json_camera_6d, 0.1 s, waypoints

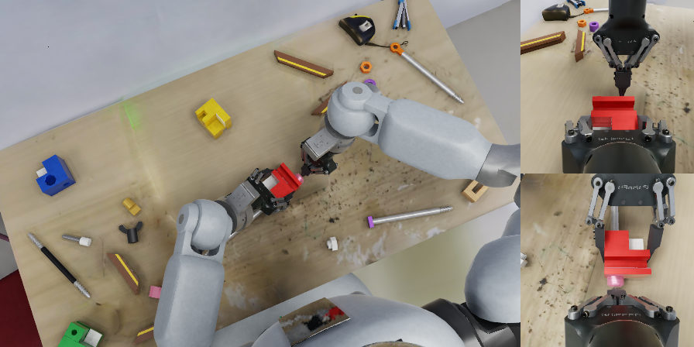R 102 3 1242, -26 41 88, -64 -75 17, 0. L 54 19 1227, 54 -29 79, 64 75 -17, 66. Camera 1239, 0 -22 -98
{"right": {"position": [0.102, 0.003, 1.242], "rotation": [-0.726, 0.517, -0.454, -0.638, -0.752, 0.166], "gripper": 0.000}, "left": {"position": [0.054, 0.019, 1.227], "rotation": [0.542, -0.599, -0.589, 0.644, 0.747, -0.168], "gripper": 0.066}}

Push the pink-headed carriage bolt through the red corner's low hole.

{"right": {"position": [0.099, 0.005, 1.239], "rotation": [-0.719, 0.518, -0.462, -0.644, -0.748, 0.163], "gripper": 0.000}, "left": {"position": [0.054, 0.019, 1.227], "rotation": [0.542, -0.600, -0.589, 0.644, 0.746, -0.167], "gripper": 0.025}}
